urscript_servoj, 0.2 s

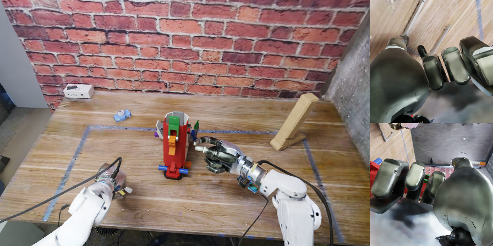R joints -61 -6 7 -123 15 -47 46, 486 -32 285, -1 95 30, -81 -18 56, 27, tips 0 -142 245, 1 -176 246, 12 -136 156, 36 -137 150, 50 -146 133. L joints 66 53 26 -134 84 27 -60, 433 267 51, -3 38 -92, 99 10 1, 22, tips -40 155 227, -39 187 225, -16 150 130, 6 152 125, 21 163 111. Camera 35 -25 880, 68 4 -74, 7 -100 0
servoj([-1.0645, -0.0963, 0.1223, -2.1479, 0.2668, -0.8270, 0.8089]) # right
rq_move(183) # right
set_thumb([0.000, -0.142, 0.245]) # right
set_index([0.001, -0.176, 0.246]) # right
set_middle([0.012, -0.136, 0.156]) # right
set_ring([0.036, -0.137, 0.150]) # right
set_little([0.050, -0.146, 0.133]) # right
servoj([1.1601, 0.9237, 0.4487, -2.3306, 1.4603, 0.4661, -1.0530]) # left
rq_move(198) # left
set_thumb([-0.040, 0.155, 0.227]) # left
set_index([-0.039, 0.187, 0.225]) # left
set_middle([-0.016, 0.150, 0.130]) # left
set_ring([0.006, 0.152, 0.125]) # left
set_little([0.021, 0.163, 0.111]) # left

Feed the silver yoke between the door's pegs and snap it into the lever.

servoj([-1.0659, -0.0878, 0.1265, -2.1564, 0.2680, -0.8242, 0.8041]) # right
rq_move(176) # right
set_index([0.002, -0.176, 0.246]) # right
servoj([1.1655, 0.9174, 0.4474, -2.3283, 1.4522, 0.4731, -1.0574]) # left
